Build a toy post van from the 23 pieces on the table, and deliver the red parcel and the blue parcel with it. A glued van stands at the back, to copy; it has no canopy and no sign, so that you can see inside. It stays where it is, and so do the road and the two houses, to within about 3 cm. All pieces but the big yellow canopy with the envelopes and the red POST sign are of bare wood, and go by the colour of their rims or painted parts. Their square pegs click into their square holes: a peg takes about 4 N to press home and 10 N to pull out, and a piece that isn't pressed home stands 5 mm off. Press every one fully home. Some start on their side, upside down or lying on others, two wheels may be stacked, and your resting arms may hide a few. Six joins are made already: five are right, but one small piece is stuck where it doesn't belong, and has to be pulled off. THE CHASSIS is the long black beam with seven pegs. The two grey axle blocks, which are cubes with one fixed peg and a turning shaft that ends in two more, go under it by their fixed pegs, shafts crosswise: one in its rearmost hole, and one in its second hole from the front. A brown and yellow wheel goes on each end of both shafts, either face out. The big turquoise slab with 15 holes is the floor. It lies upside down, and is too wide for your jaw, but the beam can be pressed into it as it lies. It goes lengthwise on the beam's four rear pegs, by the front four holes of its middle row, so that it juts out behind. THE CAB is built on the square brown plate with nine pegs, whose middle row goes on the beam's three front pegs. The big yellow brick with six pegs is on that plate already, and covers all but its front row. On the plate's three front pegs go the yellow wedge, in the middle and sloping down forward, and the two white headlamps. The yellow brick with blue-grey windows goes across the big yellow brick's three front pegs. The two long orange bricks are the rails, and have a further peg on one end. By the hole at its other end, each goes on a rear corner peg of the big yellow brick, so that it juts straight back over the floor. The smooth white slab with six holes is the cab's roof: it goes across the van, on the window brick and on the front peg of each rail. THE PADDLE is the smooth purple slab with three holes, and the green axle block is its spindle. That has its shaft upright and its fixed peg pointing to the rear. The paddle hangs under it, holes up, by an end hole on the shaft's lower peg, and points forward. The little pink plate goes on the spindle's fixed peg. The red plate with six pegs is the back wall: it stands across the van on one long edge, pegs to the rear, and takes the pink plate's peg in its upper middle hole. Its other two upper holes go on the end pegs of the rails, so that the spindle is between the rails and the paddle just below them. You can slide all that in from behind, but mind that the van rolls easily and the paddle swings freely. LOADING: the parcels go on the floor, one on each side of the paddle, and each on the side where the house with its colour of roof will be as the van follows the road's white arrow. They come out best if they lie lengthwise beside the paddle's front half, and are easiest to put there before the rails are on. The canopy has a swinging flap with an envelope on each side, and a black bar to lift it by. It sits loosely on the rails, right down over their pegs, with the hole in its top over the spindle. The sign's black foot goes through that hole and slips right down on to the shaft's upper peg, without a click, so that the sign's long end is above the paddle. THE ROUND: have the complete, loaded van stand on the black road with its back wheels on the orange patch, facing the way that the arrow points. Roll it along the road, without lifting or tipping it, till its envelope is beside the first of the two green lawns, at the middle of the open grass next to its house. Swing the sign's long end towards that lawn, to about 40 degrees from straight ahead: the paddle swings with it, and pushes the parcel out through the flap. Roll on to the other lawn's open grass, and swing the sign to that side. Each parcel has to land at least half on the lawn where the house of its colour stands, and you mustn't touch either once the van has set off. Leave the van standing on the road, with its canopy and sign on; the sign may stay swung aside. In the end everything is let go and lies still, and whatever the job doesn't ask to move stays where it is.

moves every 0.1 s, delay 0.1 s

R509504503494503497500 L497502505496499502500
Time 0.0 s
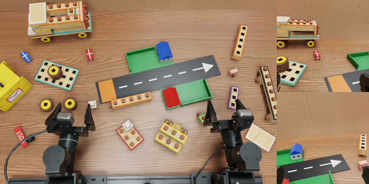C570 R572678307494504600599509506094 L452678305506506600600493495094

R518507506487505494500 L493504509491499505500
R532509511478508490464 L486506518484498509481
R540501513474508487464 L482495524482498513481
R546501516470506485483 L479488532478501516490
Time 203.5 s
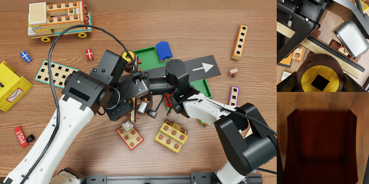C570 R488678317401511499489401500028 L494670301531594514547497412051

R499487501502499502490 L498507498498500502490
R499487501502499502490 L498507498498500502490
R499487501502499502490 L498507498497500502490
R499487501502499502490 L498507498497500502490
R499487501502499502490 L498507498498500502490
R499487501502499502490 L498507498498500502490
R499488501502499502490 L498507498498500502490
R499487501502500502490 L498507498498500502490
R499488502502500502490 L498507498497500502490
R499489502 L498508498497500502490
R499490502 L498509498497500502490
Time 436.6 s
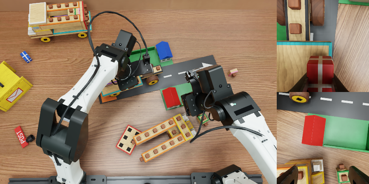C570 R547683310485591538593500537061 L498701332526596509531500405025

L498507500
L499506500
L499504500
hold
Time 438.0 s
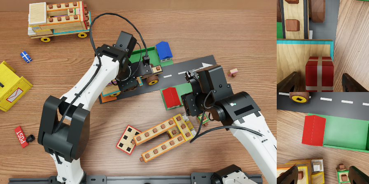C570 R547683310485591538593500537061 L498703332524597507531499405054

L500496500
L500496500
L498489500
L496481499
L495474498
L495466500
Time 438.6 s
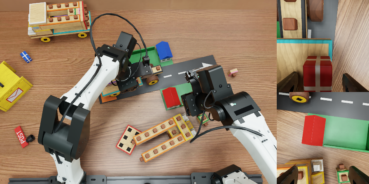C570 R547683310485591538593500537061 L497703330523597504531497405054

L489462508505495498500
L482460514508491498500
L459465521509479498500
L440471525509468500500
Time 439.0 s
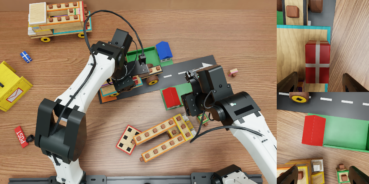C570 R547683310485591538593500537061 L491698332523597507537498407054

L424480527508459500495
L419490525506455501495
L419496522505454500500
L419498522506454500500
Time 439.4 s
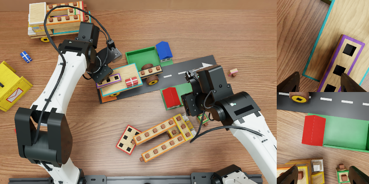C570 R547683310485591538593500537061 L466696342516596522573504432050

L419498522507453500500
L419499521507453499500
L419504520506453498500
L419510520505452498500
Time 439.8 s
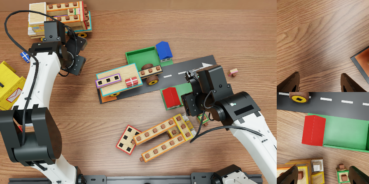C570 R547683310485591538593500537061 L439696350503593536596507474050

L419515522506452498500
L418510526508452498500
L416506529511452499500
L415506529512452499500
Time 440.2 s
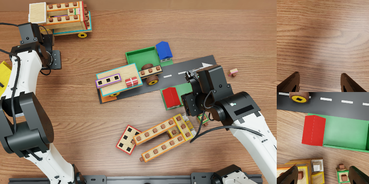C570 R547683310485591538593500537061 L413704357487592538598505522050

L423511526511456499500
L429515524511460499500
L449513520509472500500
L466510515506482501500
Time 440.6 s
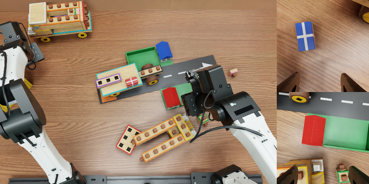C570 R547683310485591538593500537061 L392712364473589538582501558050

L481500510504490501500
L487493509504494502500
L489489508504495502500
L490489507503496503500
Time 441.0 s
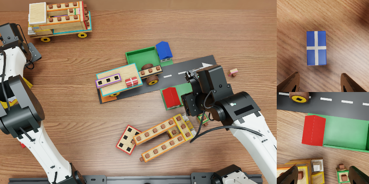C570 R547683310485591538593500537061 L390715365471589537578500562050

L490489507503497503500
L490490507503497503500
L492493505502498502500
L495497502
